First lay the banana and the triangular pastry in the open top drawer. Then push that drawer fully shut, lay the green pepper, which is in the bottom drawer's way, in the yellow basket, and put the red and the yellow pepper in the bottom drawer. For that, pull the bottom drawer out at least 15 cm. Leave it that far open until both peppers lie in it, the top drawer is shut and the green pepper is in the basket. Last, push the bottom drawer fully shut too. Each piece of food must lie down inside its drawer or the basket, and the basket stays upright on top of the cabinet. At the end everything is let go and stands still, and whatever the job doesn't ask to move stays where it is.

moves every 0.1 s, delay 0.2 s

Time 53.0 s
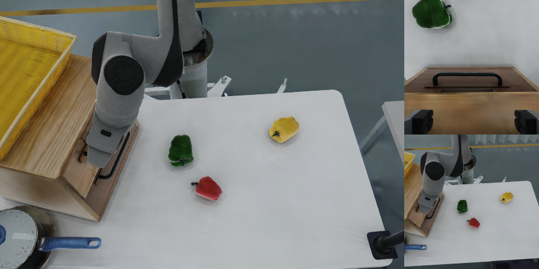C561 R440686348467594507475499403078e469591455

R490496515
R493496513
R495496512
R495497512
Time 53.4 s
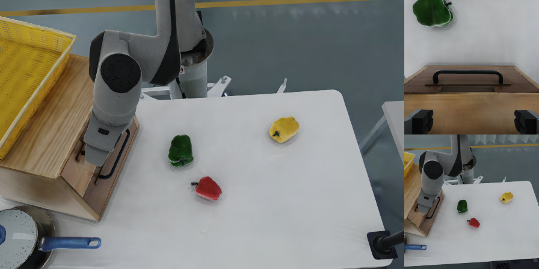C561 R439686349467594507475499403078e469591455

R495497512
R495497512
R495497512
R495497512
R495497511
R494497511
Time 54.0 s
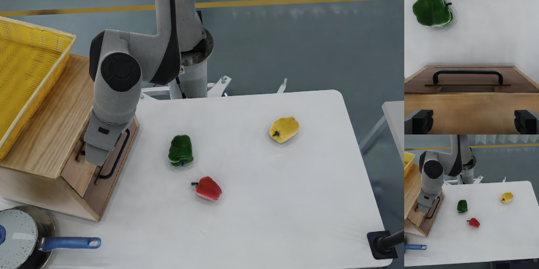C561 R439686349467594507476498403078e469591456

R494497510
R494497510
R494497510
R494497510
R494497510
R494497510
R494497510
R494497510
R507497507
R520497503
R534498500502502500500
R548499495500504499500
R548499492499504499500
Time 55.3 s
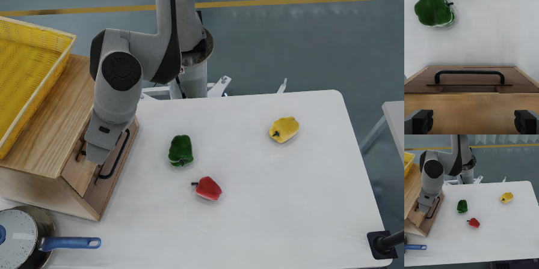C561 R439685350467594508475499403078e469590456

R550504495497510498500
R549508500495516496500
R547512505493522494500
R546514508491525493500
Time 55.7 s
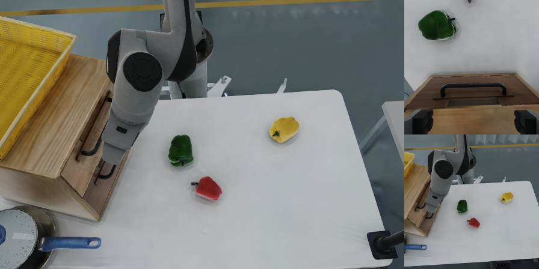C561 R450686350467594507470497405078e471590457

R542515510490526493500
R540515511490526493500
R538516512490527493500
R537515512490527493500
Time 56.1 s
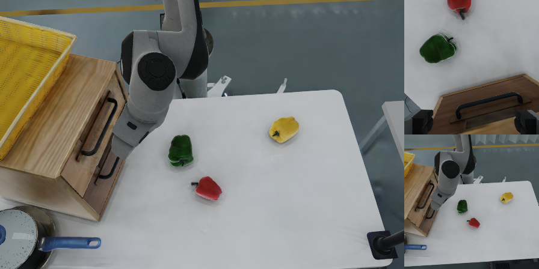C561 R458690354473596508449492415078e473589458

R536515512490528493500
R535515512491528493500
R534515513491528493500
R533516513492528493500
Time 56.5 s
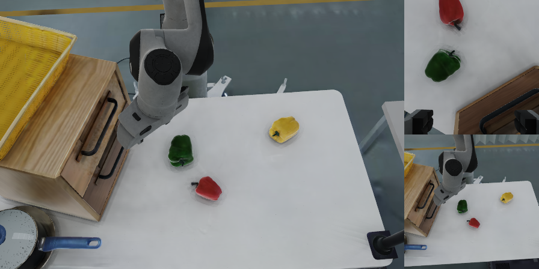C561 R465695359479598506427489432078e474588460

R531516513492528493500
R530516513493528493500
R528517513493529493500
R527517513494529492500
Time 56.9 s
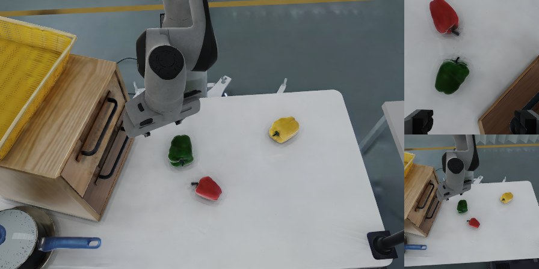C561 R469700363484599505413489452078e474587462

R526519513494529492500
R524521513495529492500
R521522510495525493500
R519521507496520494500
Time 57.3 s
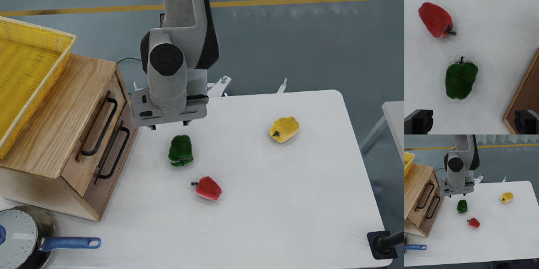C561 R474707369492600503402493483078e475587464

R517519503497516495500
R516516499498513496500
R515515495498509496500
R514514492498507497500
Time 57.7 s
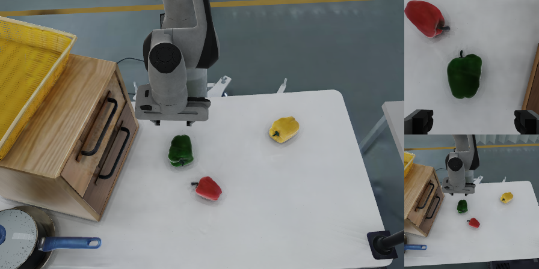C561 R475713374496600502400496502078e475587464

R514515491498505497500
R514515491499504497500
R513515491499504497500
R513514490499504498500
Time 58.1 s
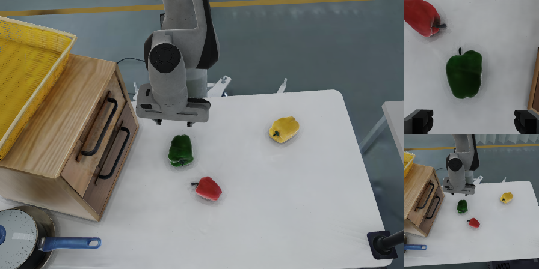C561 R476715376498600501400498507078e475587463

R513511489499503498500
R513508489499503498500
R512506489499502498500
R512505488499502498500
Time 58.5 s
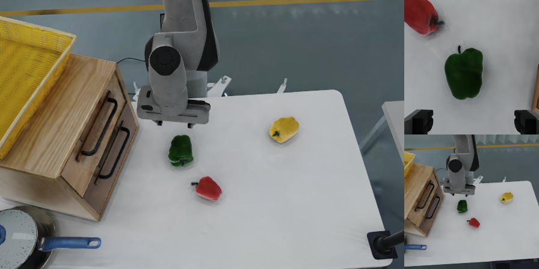C561 R476718376498600501400498509078e475588461

R512505488499502498500
R511505489
R508504490
R504503493
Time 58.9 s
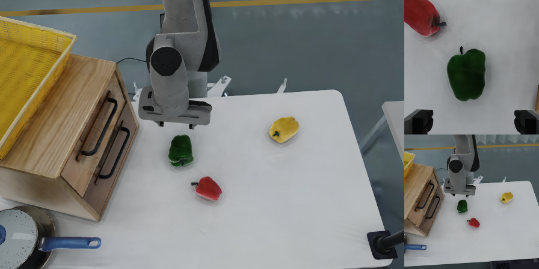C561 R477718375499600500401499510078e475588460

R500501496
R499500498
hold
R499498501
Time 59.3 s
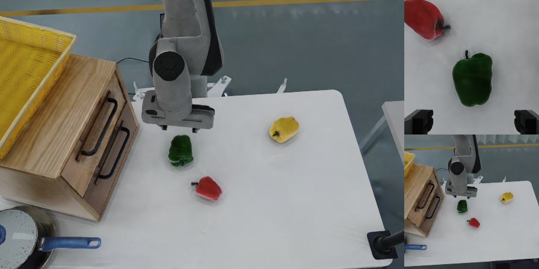C561 R479720373500600500401500511078e475589458

R500498502
R500499502
R500499502
R500499502
R500499502
R500499502
R500499502
R500511503
R500524503500498500500
R500538503
R500548501
R499548500
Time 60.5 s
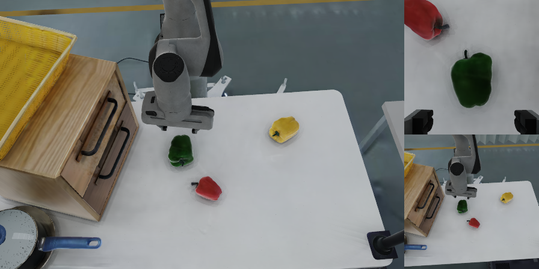C561 R479722373500600500401500511078e475590456

R499544498
R498536497
R499531494
R499526493
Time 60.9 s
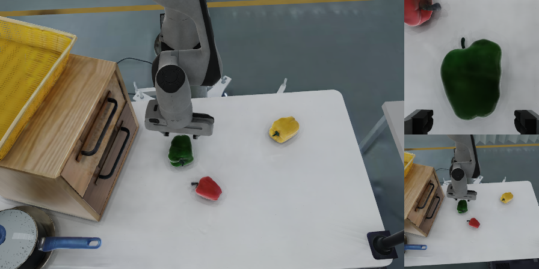C561 R479734375501600501401501511078e475595448

R499523492
R499519493
R499516493
R499511494
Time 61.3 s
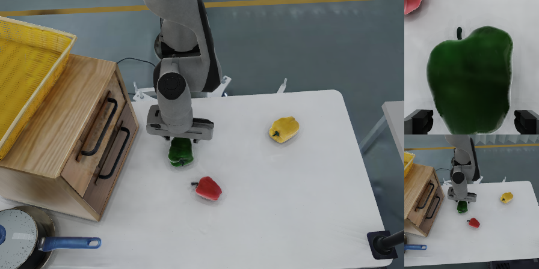C561 R479740375501600501401501511078e475598443

R499508494
R499506494499498501495
R499505494499498501495
R499505495499498501493
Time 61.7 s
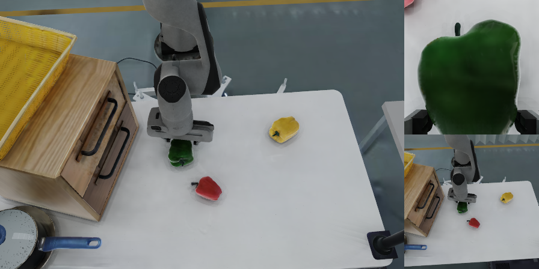C561 R479743375501600501401501511076e475600441

R499505495499498501493
R499505496499498501495
R499504497
R500504499
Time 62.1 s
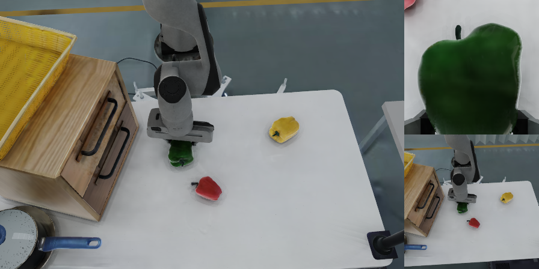C561 R479743374500600500401500510065e475600441

R500504500
R500504501501500500495
R500504501501501500495
R500504501501501500495
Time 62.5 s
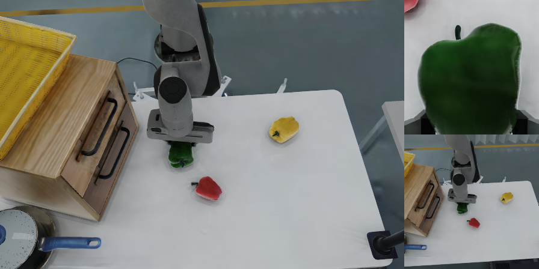C561 R479743373500600499400500509064e476601440

R500503501501501500493
R500504501501501500495
R500504501501501500495
R500490501501501500506
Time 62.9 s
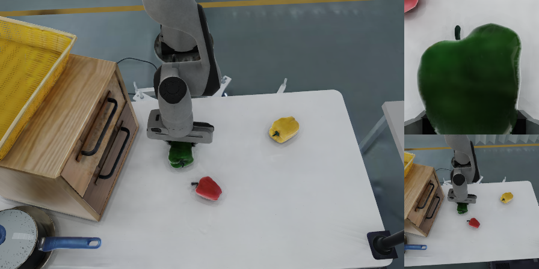C561 R479743373500600499400500509062e476601440

R500477502
R500461502
R500444503
R500448505
R501458507
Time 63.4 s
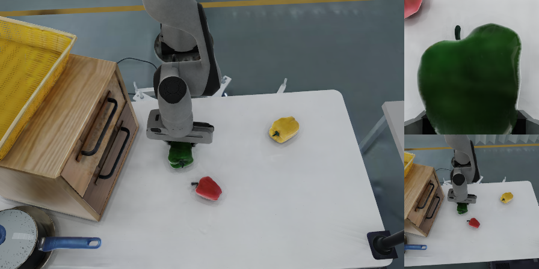C561 R479741372500600499400500509062e476600442

R501472510
R501483513
R502488514
R502488513
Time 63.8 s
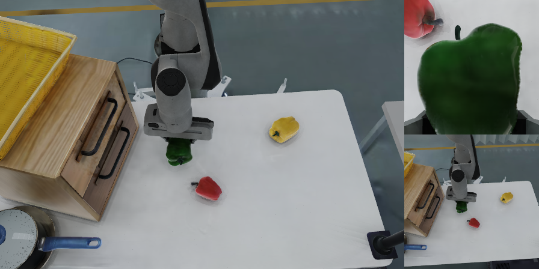C561 R479732370499600498400500509062e475595447

R502487510
R502488506
R502491503
R501496501
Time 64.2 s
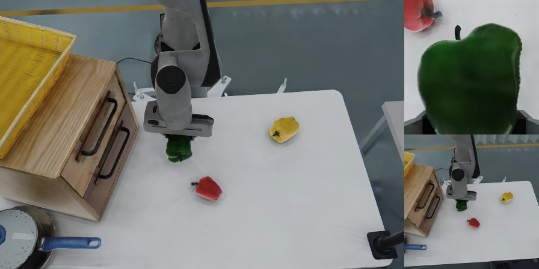C561 R479730373499600500400499509062e476594449

hold
R499503499
R499504498
R499503498
